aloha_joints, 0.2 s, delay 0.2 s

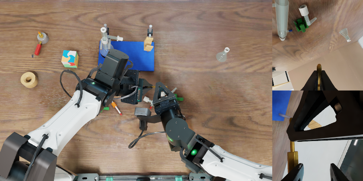R joints 53 72 18 42 39 -97, 284 -49 195, 96 23 -17, 10 30 95, 32. L joints -29 89 54 -15 33 -116, 301 -16 159, 22 -74 -64, 91 -8 40, 5. Camera 31 33 906, 32 -1 -95, -1 -100 1
[-0.510, 1.556, 0.946, -0.255, 0.580, -2.017, 0.05, 0.932, 1.258, 0.309, 0.728, 0.675, -1.698, 0.35]

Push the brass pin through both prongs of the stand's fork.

[-0.509, 1.558, 0.947, -0.255, 0.575, -2.017, 0.00, 0.931, 1.260, 0.294, 0.725, 0.673, -1.707, 0.34]
